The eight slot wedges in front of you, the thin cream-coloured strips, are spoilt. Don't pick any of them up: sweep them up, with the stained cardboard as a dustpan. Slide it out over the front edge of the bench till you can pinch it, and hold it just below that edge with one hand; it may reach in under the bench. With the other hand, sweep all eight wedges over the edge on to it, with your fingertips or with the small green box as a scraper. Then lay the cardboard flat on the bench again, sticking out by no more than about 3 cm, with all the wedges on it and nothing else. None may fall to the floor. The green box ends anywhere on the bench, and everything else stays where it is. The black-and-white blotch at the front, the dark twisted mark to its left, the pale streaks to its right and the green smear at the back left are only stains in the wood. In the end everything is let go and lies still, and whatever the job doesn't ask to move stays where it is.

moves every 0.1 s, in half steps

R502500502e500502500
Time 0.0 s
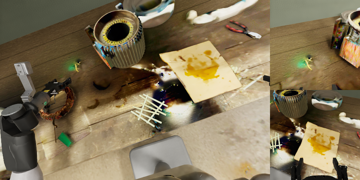C566 R584606302450557565579499562071e615618196 L385643326501560580600499499071e387634200

R505502507501502504500e499506504
R511506516500506508500e497514506
R518510524502508511500e496522509
R520514532503510515500e495528515
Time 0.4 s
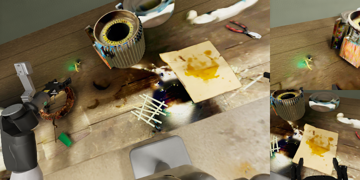C566 R587608306450554567581503558071e615621197 L385643326501560580600499499070e387634200

R523518539503510519500e492536519
R524524545502512521500e491540525
R526530556502514523500e490544531
R521538561500514524500e487546536
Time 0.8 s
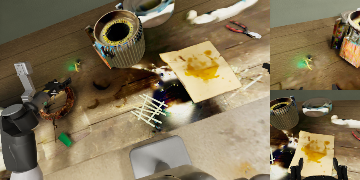C566 R592614316449546573585514550071e613629202 L385643326501560580600499499070e387634200

R516548566499514526500e484548542
R507556572497512526500e481550547
R497562579495510526500e480548553
R485566583491510525500e478546561
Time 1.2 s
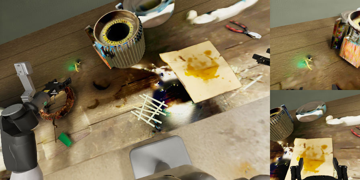C566 R594626330449540576586531541071e609638212 L385643326501560580600499499070e387634200

R472572586490508522500e476544565
R455574589488506520500e473540570
R440576591487504516500e472536574
R427574588486502512500e469530578
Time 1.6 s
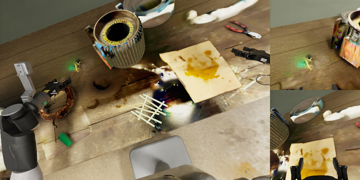C566 R585643348448542575584544533071e604645226 L385643326501560580600499499070e387634200

R417572586486500510500e469524580
R407566584485498505500e468516584
R402562579484496499500e468508586
R399552573485496493500e468500586
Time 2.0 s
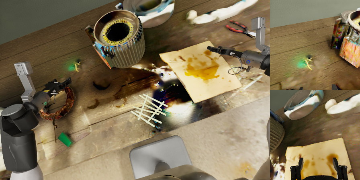C566 R568658364448550569583548528071e598648242 L385643326501560580600499499070e387634200

R402548567486496489500e468494582
R407540560488494486500e469488580
R416534556489494482500e469482578
R425526551492496478500e472476574
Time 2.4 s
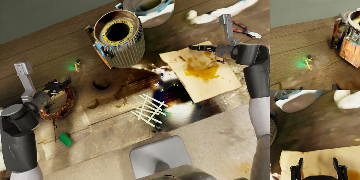C566 R551667376453562563588540526071e592646257 L385643326501560580600499499070e387634200

R438518547495498475500e473472568
R451510544497498473500e474468564
R464504540497498473500e477466559
R475500538499500473500e478464553
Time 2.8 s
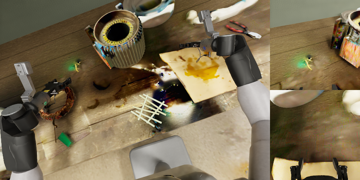C566 R542670384466572560594523525071e588640268 L385643326501560580600499499070e387634200

R485496536501502474500e481466547
R492490531501502474500e482468539
R499488528502502478500e486470534
R501486525501502482500e489474526
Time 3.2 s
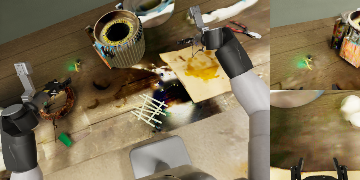C566 R541669389480576561597506523071e584634276 L385643326501560580600499499070e387634200

R507488520503502484500e492478521
R505490515502502488500e495484515
R504496509501502492500e496490509
R503496505e499496504
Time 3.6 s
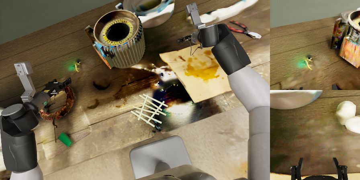C566 R542667392487577562598499522071e583631278 L385643326501560580600499499070e387634200

hold
hold
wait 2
R500512500
R498526500
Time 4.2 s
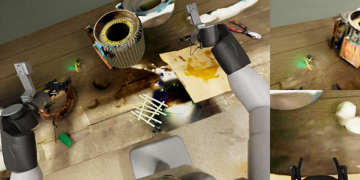C566 R542668392487577563598499522071e584631279 L385643326501560580600499499070e387634200

R500526498
R500528498e510492500
R500528500e512490500
R508524500
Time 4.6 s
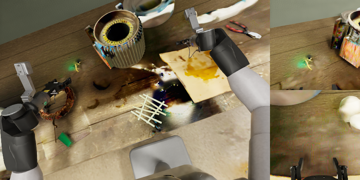C566 R542673392487577563597499522071e585631278 L385643326501560580600499499070e387634200

R504520499
R502524498
R506524491
R507518485
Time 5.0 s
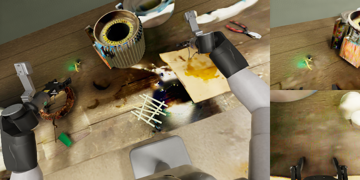C566 R542677391487577563598499522071e586631277 L385643326501560580600499499070e387634200

R508510479
R511510474e529494485
R511510472e531490486
R513510472
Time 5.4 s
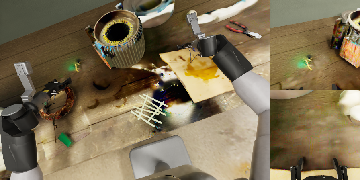C566 R543676387486576563598499522071e590631275 L385643326501560580600499499070e387634200

R511510474
R511510472
R512512470
R512512470
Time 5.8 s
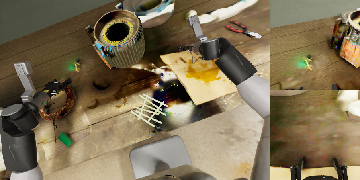C566 R545676383486576564598499522071e594631272 L385643326501560580600499499070e387634200

R512514470
R512514470e528488483
R514516468e528486483
R514516468
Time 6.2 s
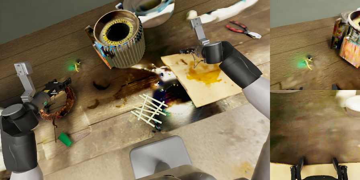C566 R546676379486576564598499522071e598629269 L385643326501560580600499499070e387634200

R512516468
R512516468
R512516468
R512516468
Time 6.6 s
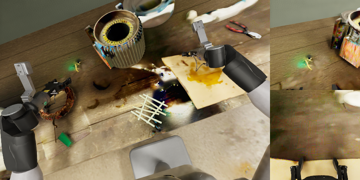C566 R548676374486576564598499522071e602628265 L385643326501560580600499499070e387634200

R512516468496498499500
R512516468
R512516468
R512518468
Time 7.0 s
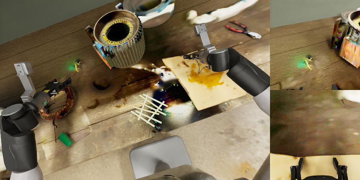C566 R549675370486575564597500522071e605627262 L385643326501560580600499499070e387634200

R512518468
R513518466
R511518465494498497500
R511518465494498497500
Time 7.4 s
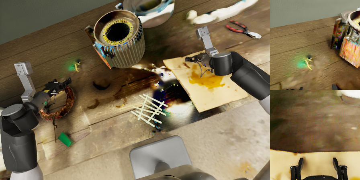C566 R551675366486575564597499523071e609624259 L385643326501560580600499499070e387634200

R511518465
R511518465
R511518465
R510518467
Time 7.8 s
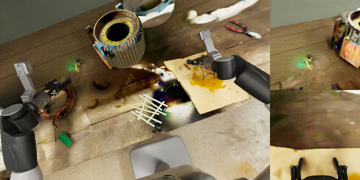C566 R552675361486575564597499523071e612622256 L385643326501560580600499499070e387634200

R509518475
R505506483496498499464
R505494487496498499464
R500484488496498499474
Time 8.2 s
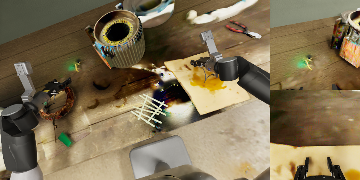C566 R554675359486577562597499523039e613619255 L385643326501560580600499499070e387634200

R497486493498500500493
R502478498
R503474493
R503470493
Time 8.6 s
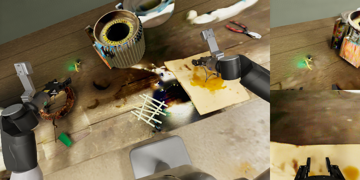C566 R554671357486577562597500523036e614618255 L385643326501560580600499499070e387634200

R503482496
R500494498
hold
hold
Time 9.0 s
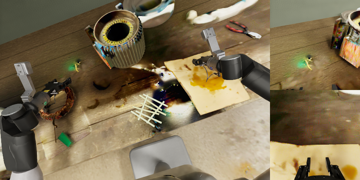C566 R554670357486577562597499523036e614617255 L385643326501560580600499499070e387634200

R498502512498500500535
R494504521494500499535
R494502521496500499524
R492500523498500500506
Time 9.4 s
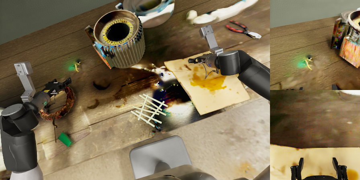C566 R553670360486579560597499523069e611620257 L385643326501560580600499499070e387634200

R493506527496500499500
R492506523
R492502523496502499500
R491504525494500499500
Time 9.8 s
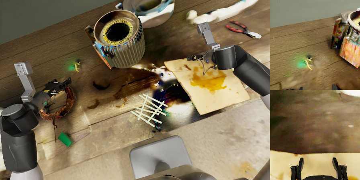C566 R552671364487581557597499523069e607623262 L385643326501560580600499499070e387634200

R488502522
R492502523496500499500e485494526
R492506521494500499500e483490527
R493502525
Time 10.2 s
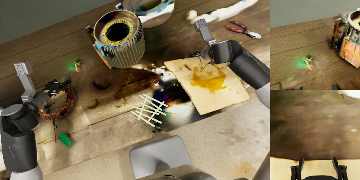C566 R550672369488583555597499523069e604624266 L385643326501560580600499499070e387634200

R493500515
R494502511496500499500
R495504513
R493504517496502499500e490484521
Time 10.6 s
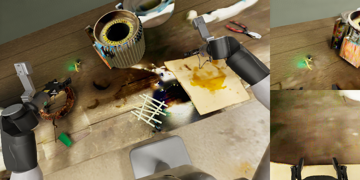C566 R549673371488584553597500523069e601624269 L385643326501560580600499499070e387634200

R495504513e492480519
R501498514
R502502513
R497508507498500500500
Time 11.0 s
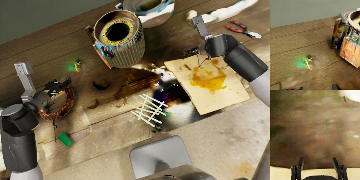C566 R549674373489585552597499522069e600622272 L385643326501560580600499499070e387634200

R497510506
R497508506e500484508
R499508506e502482509
R503502507
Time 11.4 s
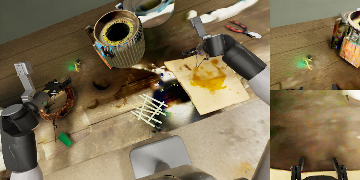C566 R548675374489585551597499523069e599620273 L385643326501560580600499499070e387634200

R503500505
R502504502
R500506502
R500508500
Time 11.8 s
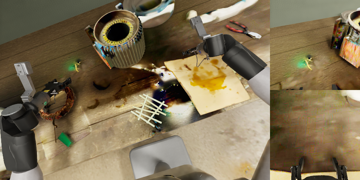C566 R548676375489585552597499522069e599620273 L385643326501560580600499499070e387634200

R500508500e504488503
R500510498e504486503
R504504501
R502506500
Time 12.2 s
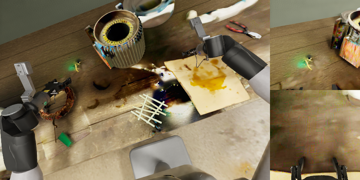C566 R548677375489585552597499522069e600619274 L385643326501560580600499499070e387634200

R502508498
R502510498
R503512496
R503514496
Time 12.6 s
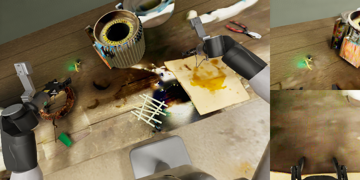C566 R548677375489584552597499522069e600618274 L385643326501560580600499499070e387634200

R503514494
R503512494e502492500
R503512494e502492502
R503512493
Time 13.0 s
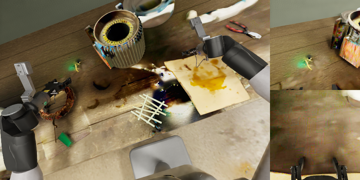C566 R548677375489584553598499522069e600617274 L385643326501560580600499499070e387634200

R503512493
R503512493
R503512493
R503512493
R503512494
R503512494
R503512494
R503512494
R503512494
R505512487
R508512481
R509512475
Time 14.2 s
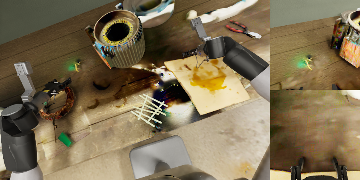C566 R549677374489584553598499522070e601617273 L385643326501560580600499499070e387634200

R509512475
R507512475
R507512475
R507512475
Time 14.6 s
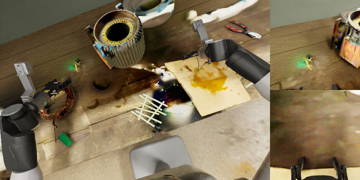C566 R550677371489584553598500522070e604616270 L385643326501560580600499499070e387634200

R507512475
R507514475
R507514475
R509514473
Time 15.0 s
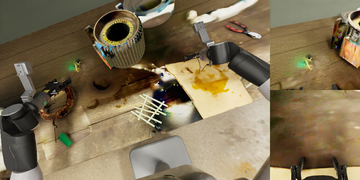C566 R551677368488584553598500522070e606615268 L385643326501560580600499499070e387634200

R509514473
R509514473
R507514473496498497500
R507514471494498497500
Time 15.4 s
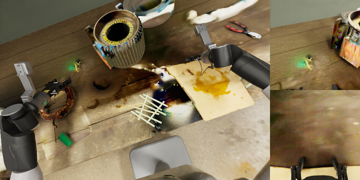C566 R552676364488584553598499522070e608614266 L385643326501560580600499499070e387634200

R507516471
R507516471
R507516471
R507516471
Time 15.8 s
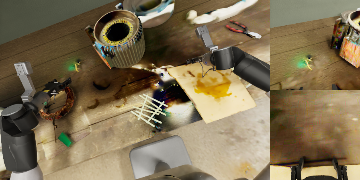C566 R552676361489584553597499522070e610613264 L385643326501560580600499499070e387634200

R507518471
R506518477
R505506483496498499465
R503494486496498499465
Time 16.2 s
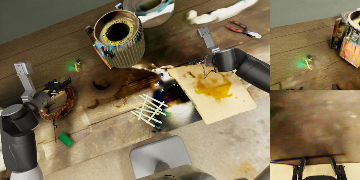C566 R554676359489584553597499522052e612611262 L385643326501560580600499499070e387634200

R500488490496498499475
R495478493498498500492
R499468496
R502470500
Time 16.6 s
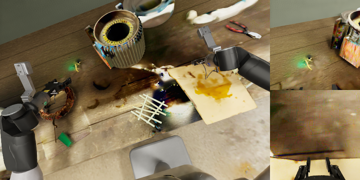C566 R554673357489586550597499523035e612610262 L385643326501560580600499499070e387634200

R502482502
R500490502
R498492502
R499492504
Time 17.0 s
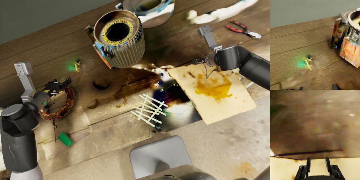C566 R554672356489586551597499523035e613610262 L385643326501560580600499499070e387634200

R499494504
R499494504
R500496502
hold
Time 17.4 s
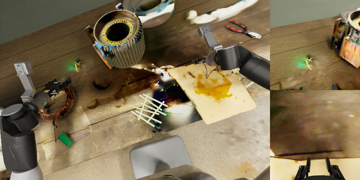C566 R554671357489585551597499523035e613610262 L385643326501560580600499499070e387634200

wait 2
R498498502e500500498
R494496501501496504500e503502496
R490492500503492507500e506504489
R491492494503490507500e509506483
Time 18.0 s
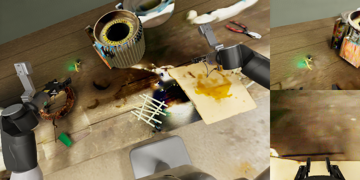C566 R552669357484584552596502527035e613610260 L385643326501560580600499499070e387634200

R489488492504486509500e510506479
R490484488504482509500e513506476
R495484483502480509500e513504472
R496482479503478507500e513502472
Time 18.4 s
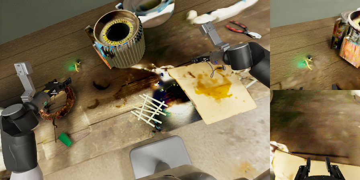C566 R549664356471580553591507541035e616611256 L385643326501560580600499499070e387634200

R501480474501478504500e516498470
R504480466500476502500e516494470
R507480461500476500500e516490468
R510482455498476498500e516486470
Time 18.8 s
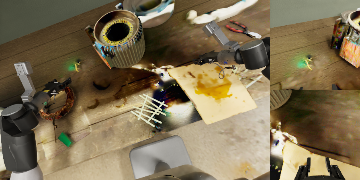C566 R549658350460578548582507557035e618609250 L385643326501560580600499499070e387634200

R512486449495476495500e513484474
R514488450493476495500e510482478
R514488450491478492500e510482481
R515490450492480490500e507482485
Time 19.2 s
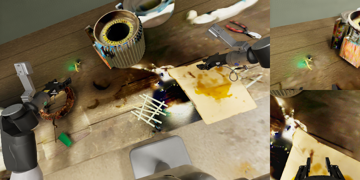C566 R551654340456582538571506570035e621606246 L385643326501560580600499499070e387634200

R511490453491482492500e506482489
R510494455489484492500e505482493
R507496461491486492500e503484494
R506496469493490493500e503488496
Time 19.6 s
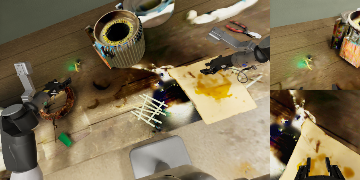C566 R553651332457585528563507577035e622603244 L385643326501560580600499499070e387634200

R505500474493492495500e502490498
R503500486494496497500e500494500
R503502494e500498500
hold
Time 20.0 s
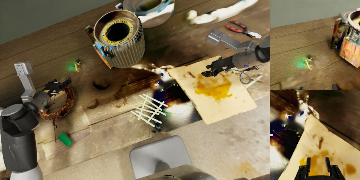C566 R553651330457587525561508579035e622602244 L385643326501560580600499499070e387634200

hold
hold
hold
R497506493497500504500e501508496
R490520478491502515500e501524486
